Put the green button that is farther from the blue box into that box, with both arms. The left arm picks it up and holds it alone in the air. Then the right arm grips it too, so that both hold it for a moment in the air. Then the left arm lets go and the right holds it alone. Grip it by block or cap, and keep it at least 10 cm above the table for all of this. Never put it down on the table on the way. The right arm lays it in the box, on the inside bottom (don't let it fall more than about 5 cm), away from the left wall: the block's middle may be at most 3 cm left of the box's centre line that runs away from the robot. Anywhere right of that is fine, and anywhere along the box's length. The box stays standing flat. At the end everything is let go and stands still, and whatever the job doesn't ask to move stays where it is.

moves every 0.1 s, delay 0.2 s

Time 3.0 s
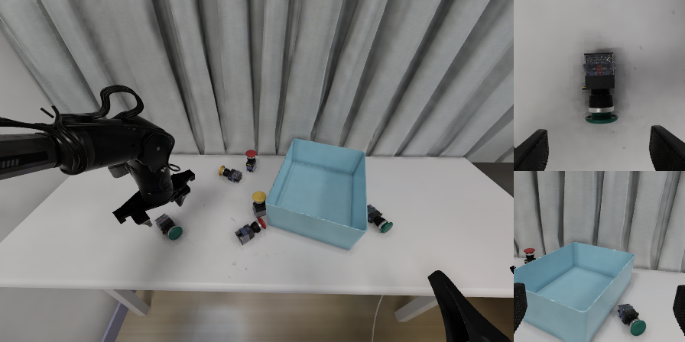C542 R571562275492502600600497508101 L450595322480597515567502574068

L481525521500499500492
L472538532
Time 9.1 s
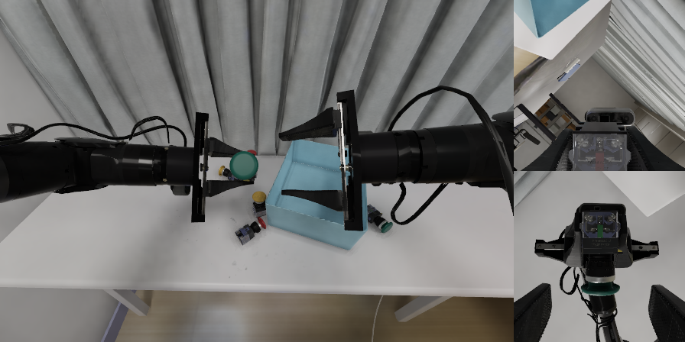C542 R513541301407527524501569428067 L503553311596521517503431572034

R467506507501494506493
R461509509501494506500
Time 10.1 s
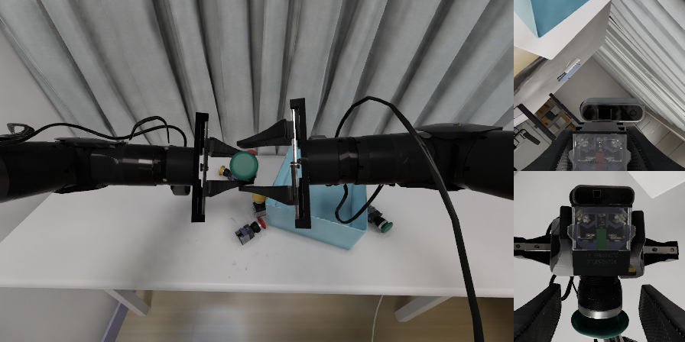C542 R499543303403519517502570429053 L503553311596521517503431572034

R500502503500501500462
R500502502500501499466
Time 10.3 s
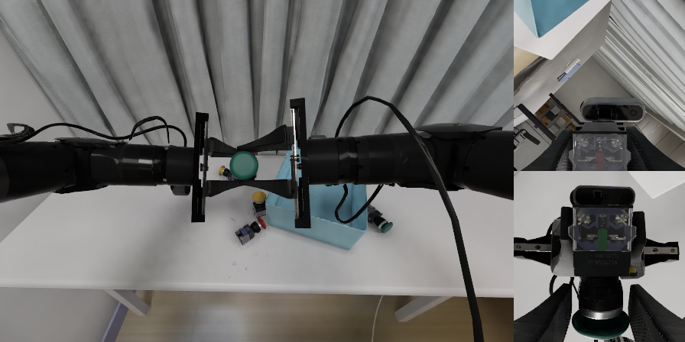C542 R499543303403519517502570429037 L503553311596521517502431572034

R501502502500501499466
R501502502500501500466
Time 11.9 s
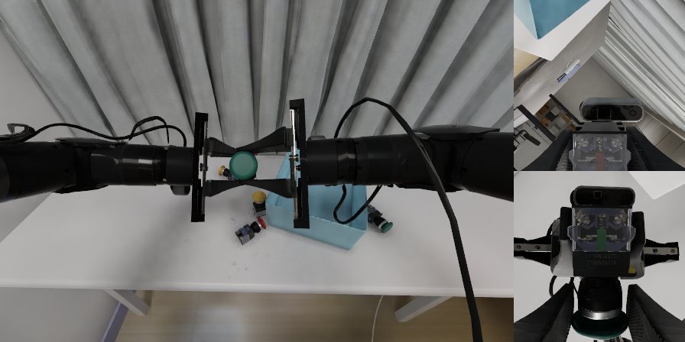C542 R499544304404520518501571429041 L503553311596521517503431572034

R499496495 L498500501
R499496495 L498500502
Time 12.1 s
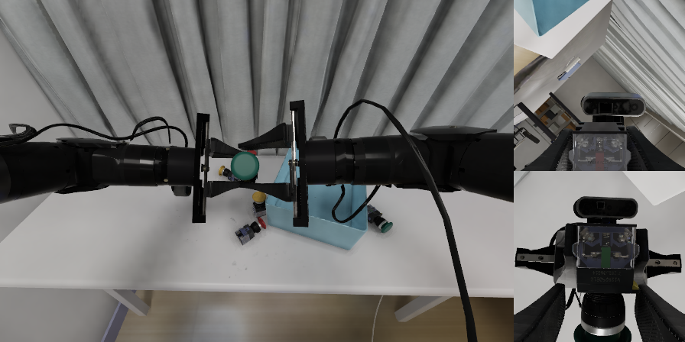C542 R499545305404521520501570429047 L503553311596521516503432573034

R499498496 L498500501
R499500499 L498500501
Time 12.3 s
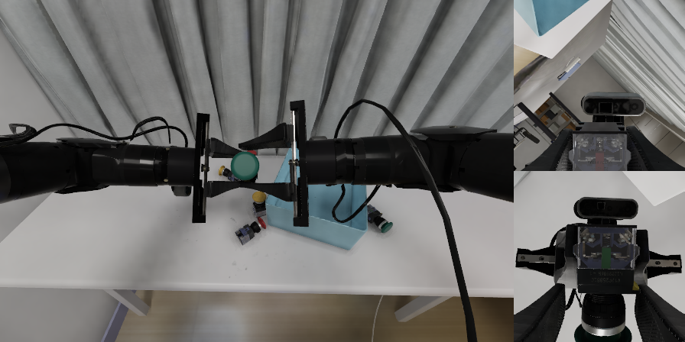C542 R499545305404521520500570429047 L503553311596521516503432573034

L498500501
hold
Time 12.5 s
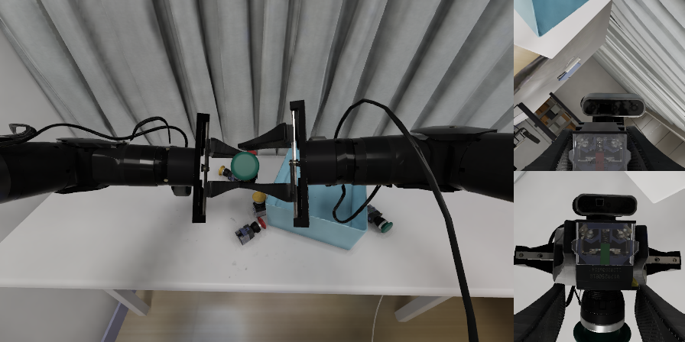C542 R499545304404520518501570429047 L503553311596521516503431572034

hold
R500497500
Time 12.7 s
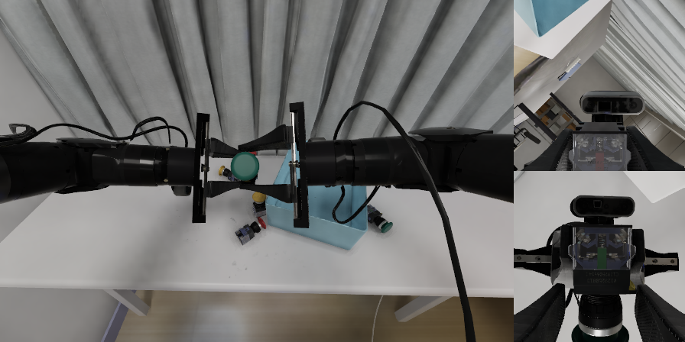C542 R499545305404520518501570429047 L503553311596521516503431572034

R500498500501499500460
R500498500500500500460
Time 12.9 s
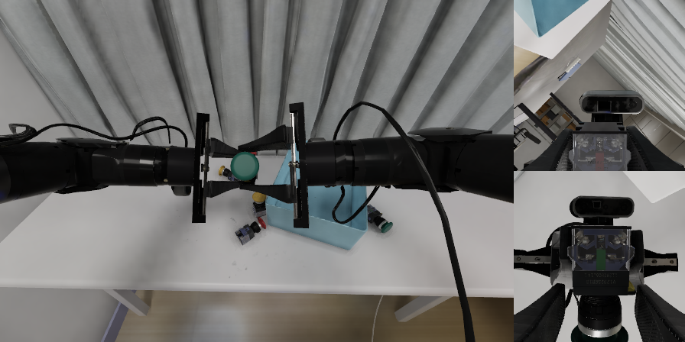C542 R499546305404520518501570429047 L503553311596521516503431572034

R500498501500500500466
R500500500500500500472
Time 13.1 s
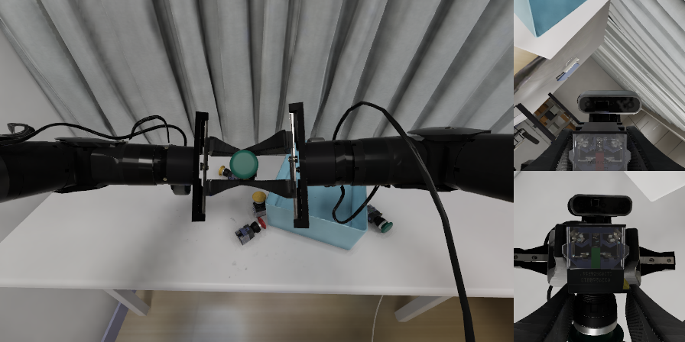C542 R499545304403520517502570429032 L503552311596520517502430572034

R500500500500500500472
R500500500500500500472
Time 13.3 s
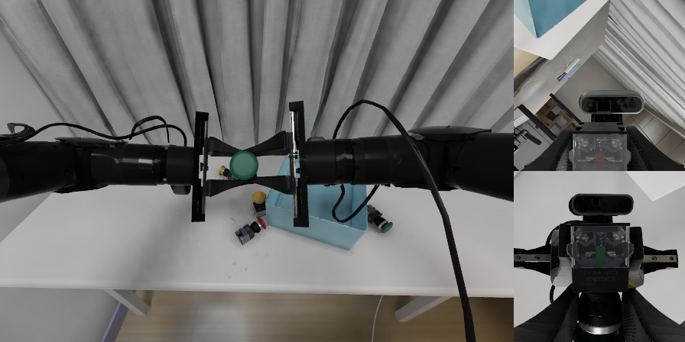C542 R499545305403519517501570429028 L503552311596520517503430571034

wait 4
L500500500499500500516
L500501500499500500516
L500500500499500500514
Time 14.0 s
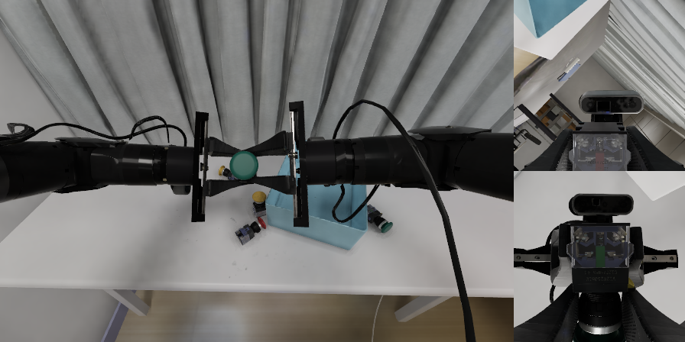C542 R499545304403519517501570428028 L503552311596520516503430571035

hold
hold
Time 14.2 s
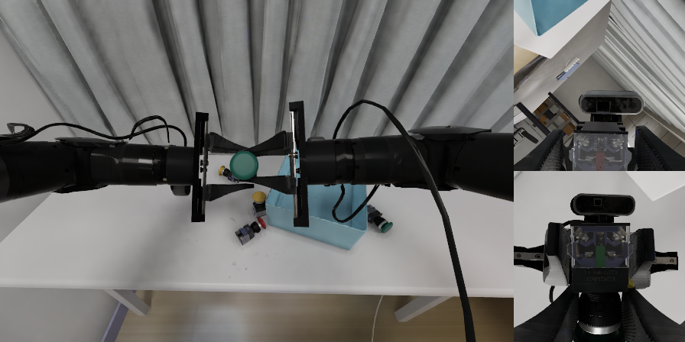C542 R499545305403519517501570429028 L503552311596520516502432573048

hold
hold
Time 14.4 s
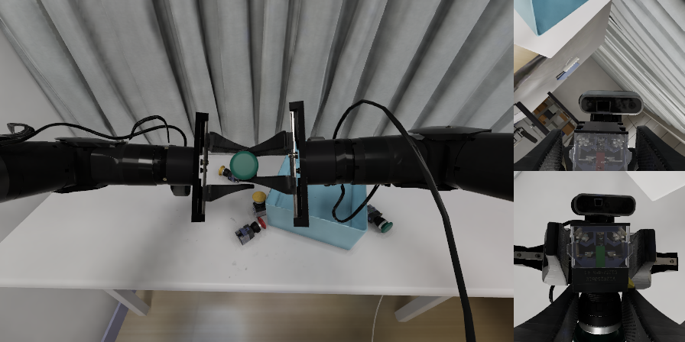C542 R499545305403519517501570429028 L503552311596520516502432573049

R504499499500501499490 L495499499502499502516
R508498499 L489498499501498503516
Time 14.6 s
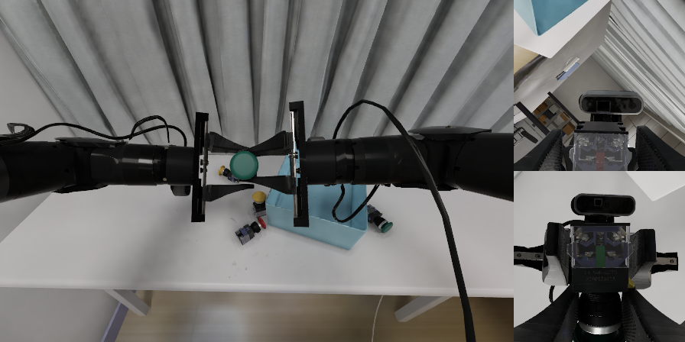C542 R499545305403519517501570429028 L503552311597520516502432573049

R518501497501502494490 L478496497500495505509
R526503495501502490490 L468497495499492507500
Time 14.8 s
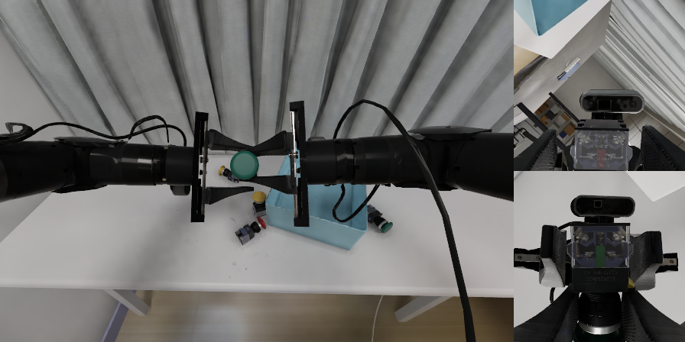C542 R500545305404520518501570429028 L502552311596521517503431572060

R525520497502497480490 L472499496498492507500
R520537501502492472490 L480501499498494506500
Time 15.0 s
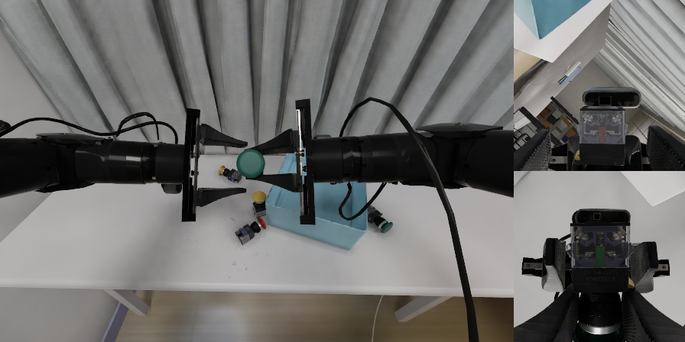C542 R503545305404522519502571430028 L498550310595523519503430571065

R520551510503489464490 L489504502498495504500
R524560519504490460490 L494506504498496502500
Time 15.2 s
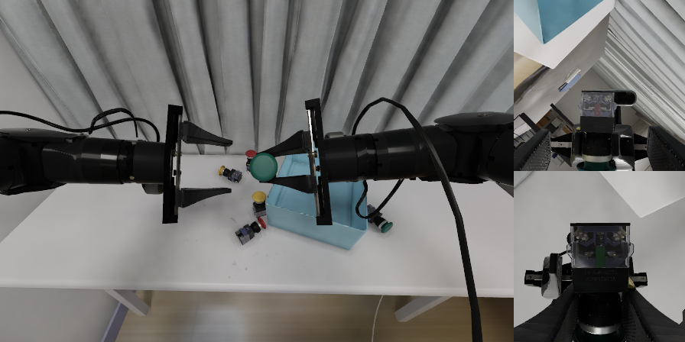C542 R507547305407532518511571431028 L494549309594526522503430571065

R534562530505492457490 L497506505498497501500
R540559537507494456490 L498506507498497501500
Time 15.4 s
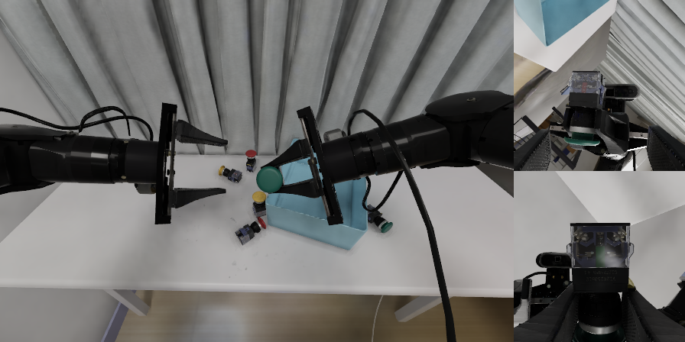C542 R510555306414549512530569434028 L492549308594527522504430571065

R547555546509496456490 L498506507498497501500
R552552553511497455490 L498506506499497501500
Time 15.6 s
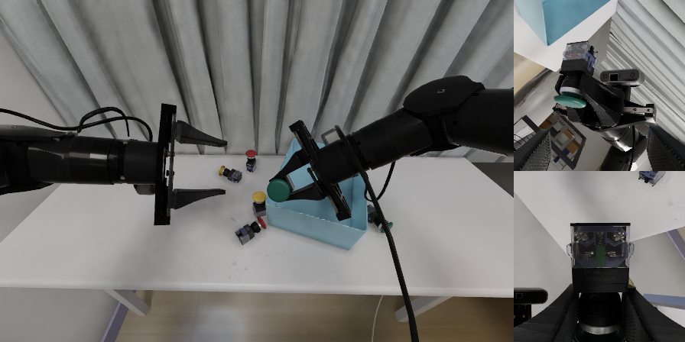C542 R514562309423563509545563437028 L492549308594528522504430571065

R557555562511498455490 L498506506499497501500
R560558569511499454490 L499505505
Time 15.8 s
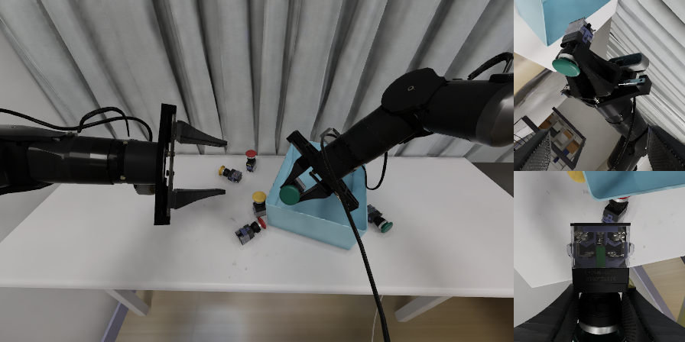C542 R522573317444582507565549442028 L492549308593528523503430571065

R557559567510499458490 L499503503
R552556562509499462490 L500503502
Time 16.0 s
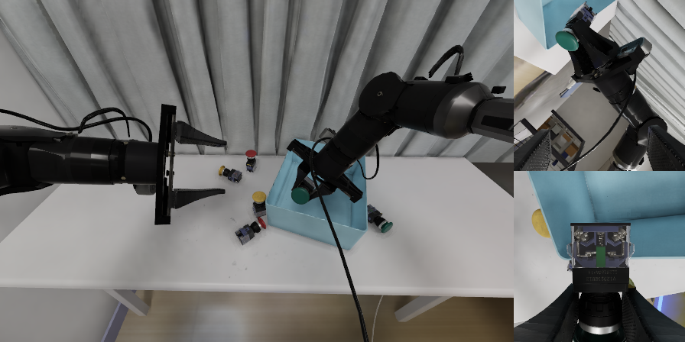C542 R531583326464593507577533445028 L492549309593528524503430572065

R538549546506498472490
R526542533504498480490
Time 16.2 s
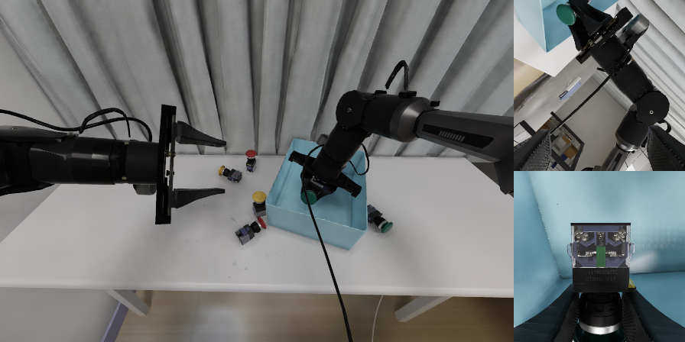C542 R539595335485599507583516446028 L492550309593529525503430572065

R516529521504498487490
R511519516504498491490
